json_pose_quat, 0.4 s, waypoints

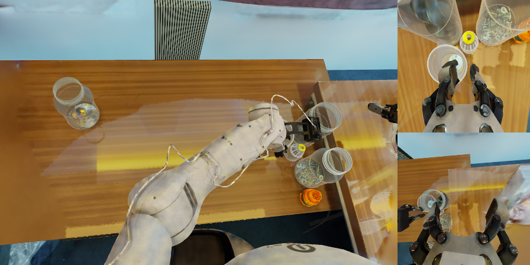R 467 -446 260, 71 0 -70, 0 -100 0, 111. L 413 -209 76, 9 -57 -82, -100 -1 -10, 26. Camera 153 186 873, 35 -15 -93, -5 -99 14
{"right": {"position": [0.467, -0.446, 0.260], "rotation": [0.001, -0.923, 0.000, -0.385], "gripper": 0.111}, "left": {"position": [0.413, -0.209, 0.076], "rotation": [0.177, 0.666, -0.682, 0.245], "gripper": 0.026}}

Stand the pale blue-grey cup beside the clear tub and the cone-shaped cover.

{"right": {"rotation": [0.001, -0.923, 0.000, -0.386], "gripper": 0.112}, "left": {"position": [0.387, -0.143, 0.153], "rotation": [0.185, 0.703, -0.641, 0.247], "gripper": 0.099}}
